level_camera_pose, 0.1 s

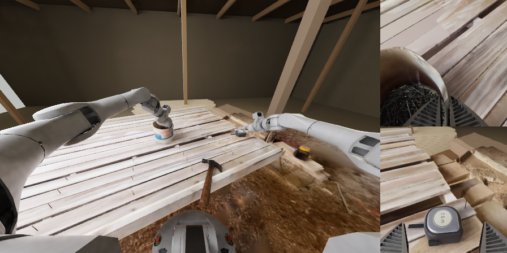R 462 448 768, 2 59 81, 100 0 -3, 106. L -153 428 744, 16 79 59, 95 5 -32, 9. Base. Camera 663, 0 48 88, 100 0 0
R616612442502559581600500497106 L462607436516579559595505468009 B500500500

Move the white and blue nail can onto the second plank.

R616612442502559581600500497108 L462607436516579559595505468000
